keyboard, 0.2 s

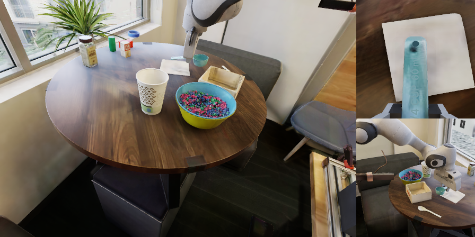R 81 309 716, -2 100 1, 18 -1 98, 21. Camera 373, 8 66 75, 99 -12 0

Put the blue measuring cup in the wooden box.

> d4 r24 s8 k1 q8 j3 x11
